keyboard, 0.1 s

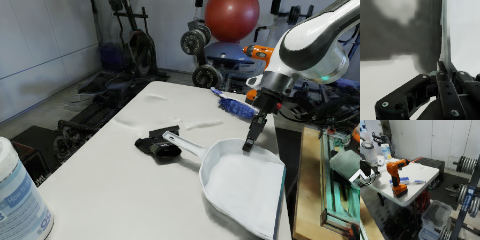R 212 389 450, -34 85 -41, -35 -51 -78, 8. Camera 437, 2 55 83, 100 -4 0

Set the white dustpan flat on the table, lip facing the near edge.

> x8
